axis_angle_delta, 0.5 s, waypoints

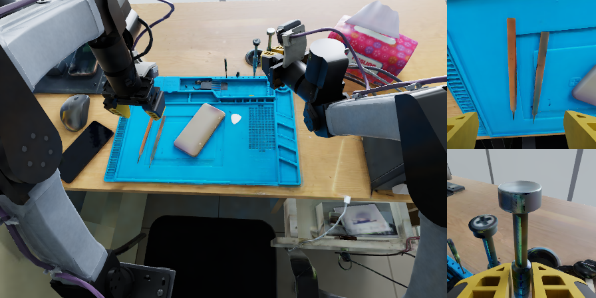R 537 1 101, 78 60 -19, 61 -79 -2, 10. L 355 280 79, -16 -1 -99, 0 -100 1, 61. Camera 79 17 552, 40 12 -91, 13 -99 -7

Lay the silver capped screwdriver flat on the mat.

right position: -4.4 -1.4 1.3; rotation: -0.36 0.88 -0.33 15.2; gripper: 0.0
left position: -2.6 3.1 6.7; rotation: 0.00 -1.00 -0.10 12.7; gripper: 9.3
